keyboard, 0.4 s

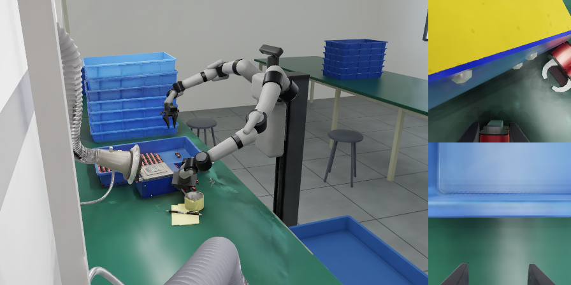R -247 681 2141, 14 91 -39, -93 -1 -36, 30. L -133 794 1557, -6 86 50, 99 10 -4, 15. Camera 818, 0 34 94, 100 0 0

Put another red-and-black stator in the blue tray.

L> d3 r43 s14 q2 x15
